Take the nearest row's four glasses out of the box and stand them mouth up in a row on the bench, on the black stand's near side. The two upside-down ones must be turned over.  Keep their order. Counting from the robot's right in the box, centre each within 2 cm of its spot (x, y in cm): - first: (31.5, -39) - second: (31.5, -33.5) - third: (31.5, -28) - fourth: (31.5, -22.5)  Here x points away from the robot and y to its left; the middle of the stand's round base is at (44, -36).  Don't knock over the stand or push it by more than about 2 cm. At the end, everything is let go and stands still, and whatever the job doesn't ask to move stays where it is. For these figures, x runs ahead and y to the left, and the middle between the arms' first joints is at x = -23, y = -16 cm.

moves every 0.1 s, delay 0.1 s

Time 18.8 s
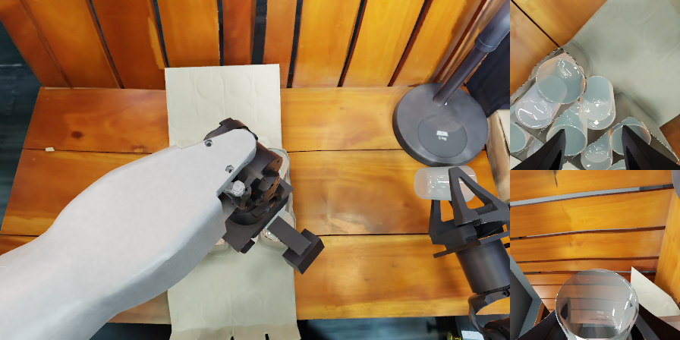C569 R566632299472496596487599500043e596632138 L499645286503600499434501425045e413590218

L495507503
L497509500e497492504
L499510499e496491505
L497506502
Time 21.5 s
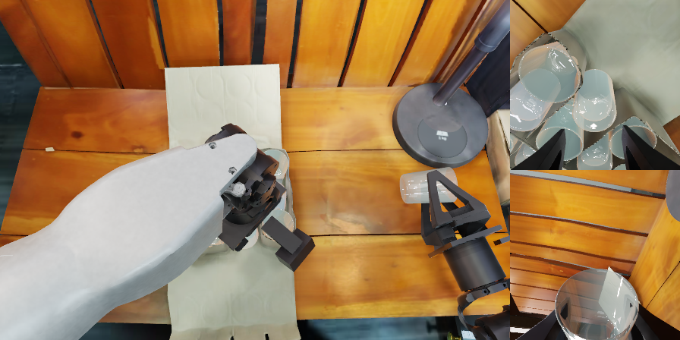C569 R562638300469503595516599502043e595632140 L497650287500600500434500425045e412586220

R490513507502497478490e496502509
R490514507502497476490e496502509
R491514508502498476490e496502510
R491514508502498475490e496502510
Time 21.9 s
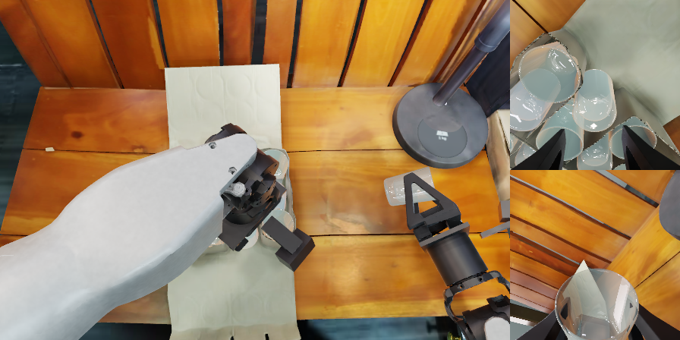C569 R559645302468511594547588506043e594633143 L497650287500600500434500425045e412586220

R493513508503497475490e496502510
R494513508503497475490e496502510
R495512508504498475490e496502510
R495511509504498475490e496502510
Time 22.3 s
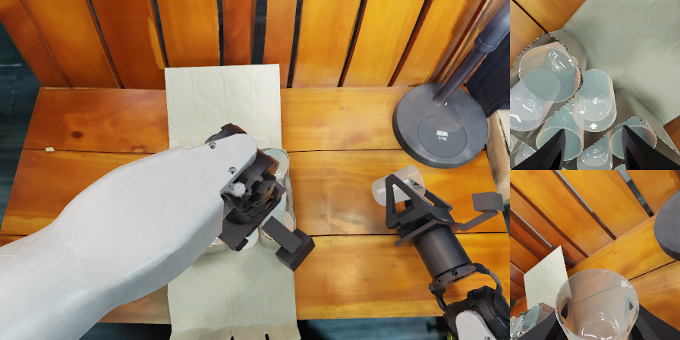C569 R556650304470518594575565512043e593634146 L497650287500600500434500425045e412586220

R496509509504498476490e496502510
R498507509504499477490e496502510
R498506508504499479490e497502509
R497505508504498481490e497501508
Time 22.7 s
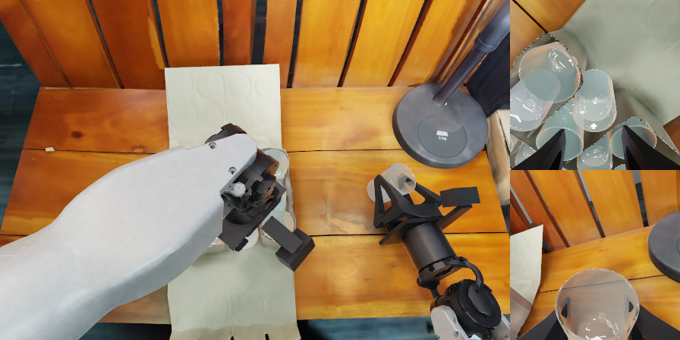C569 R555655307474522594592535517043e592634149 L497650287500600500434500425045e412586220

R498503508503498482490e497501508
R500501508503499484490e497501507
R499500507503500486490e497501506
R499500505503500489490e498501505
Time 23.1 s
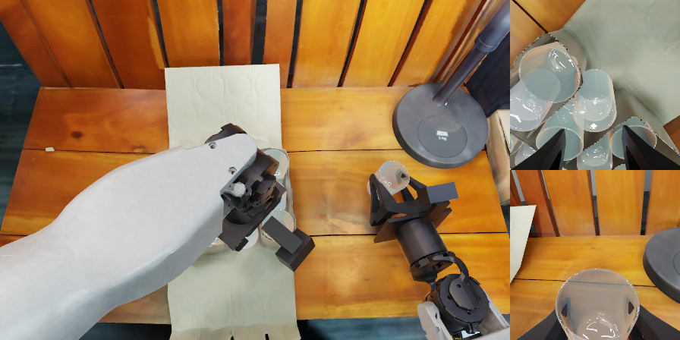C569 R554657309477524594597513521043e591635151 L497650287500600500434500425045e412586220

R498499504502499492490e498501504
R500499503502500496490e499500503
R500498503e499500502
R500497503
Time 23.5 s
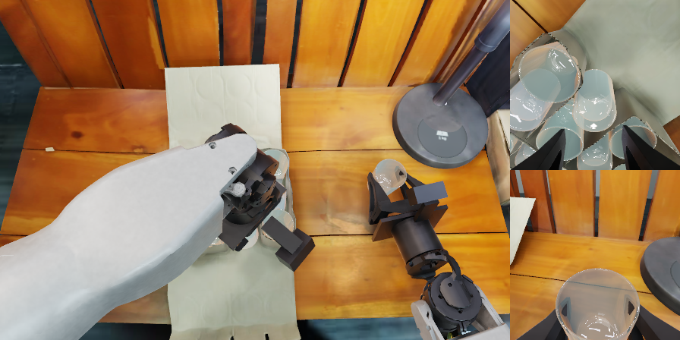C569 R554658310479524595598501522043e591635152 L497650287500600500434500425045e412586220

R500497502
R500497502
hold
hold
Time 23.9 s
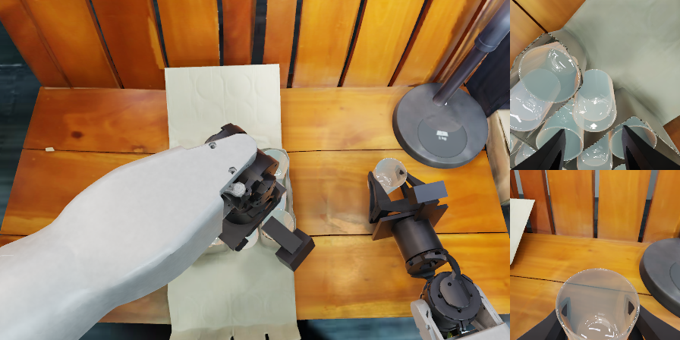C569 R554657310479523595598501521043e591635152 L497650287500600500434500425045e412586220

hold
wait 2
R500505500 L500504499
R500509500 L500507499
R500514500 L500512498
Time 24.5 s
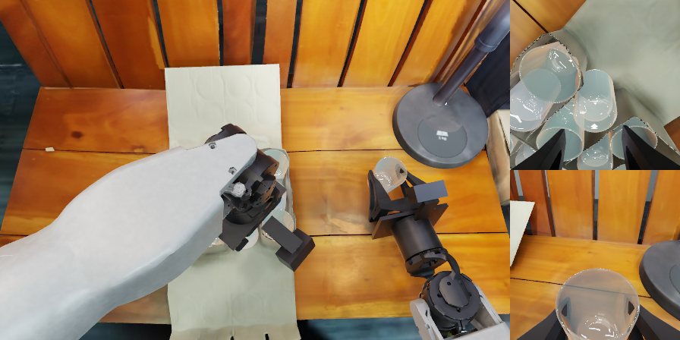C569 R554657310479522595598501521043e590635153 L497650287500600501434500425045e412586220

R500515499 L500515498
R500511500e508501503 L501516497
R500507500e509501503 L501516497
R500503500500499499523 L503512498e502500503
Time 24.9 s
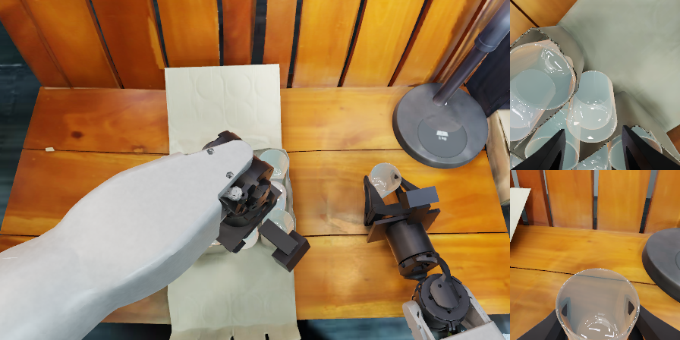C569 R553663310480523595598501521043e591635153 L496655287500600500435500424045e412587219

R503502500499500499523 L503508499e501498504
R503501500499500500518 L501504500500500501487
R502501500 L501497504501499500487
R502502500 L502498503501500500492
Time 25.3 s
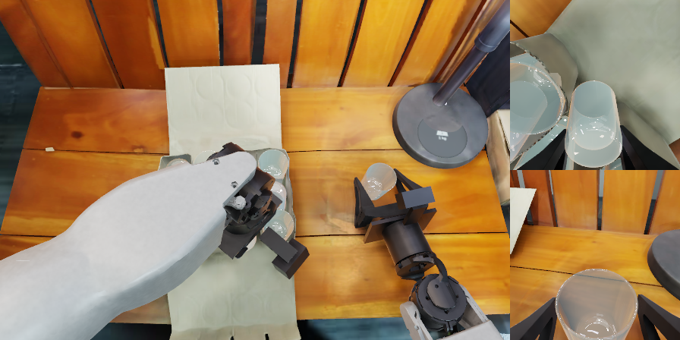C569 R552663310479523595598501522065e592635154 L496659286499600500434499424040e412587220

R502502500 L502498501501500500492
R502501500 L502499501500500500492
R503498490 L502499501
R505496481 L502499501
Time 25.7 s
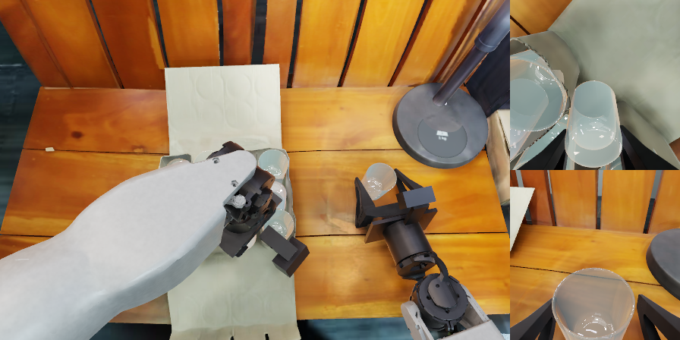C569 R552663310479523595598501521065e592635154 L496659286499600500435499424040e412587220

R507492470500500502500 L500494501
R508496461499500505500 L498490501
R505500472498500504500 L498491501
R504498484498501507500 L499480501
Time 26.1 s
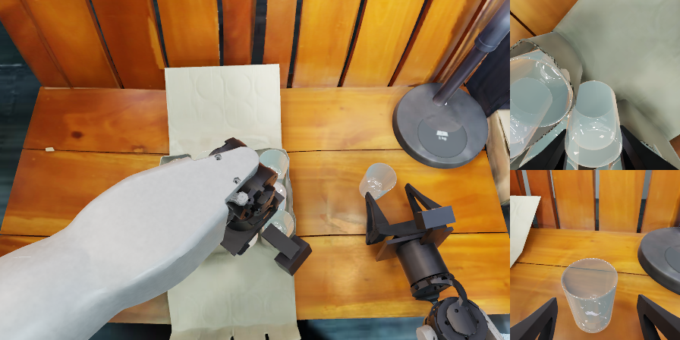C569 R555659302478522595598504521065e595633146 L497658287499600500435499424040e413587220

R503492493499501513500 L497470499
R504490495499501512500 L497469501
R502491494499501512500 L498467504502500499490
R502495492498501514500 L500466500500500498490e491481505
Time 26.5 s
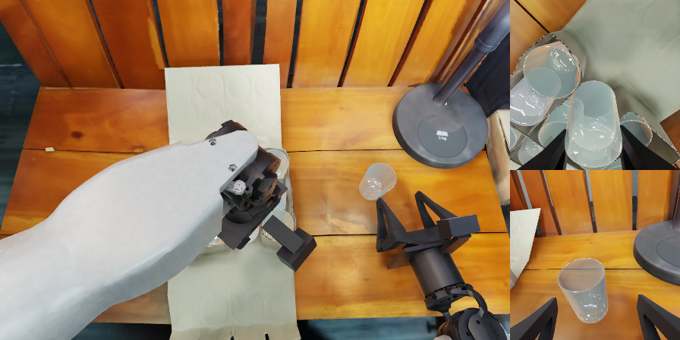C569 R558656298477521595596518520065e594632140 L497647287500600501434500425040e411583222

R501495492498501513500 L502467499e491480506
R501492492498501515500e498497491 L508472505501500493490
R504489492498502519500e499497490 L516479506502500487490
R505488491498502520500 L524491502500500482490
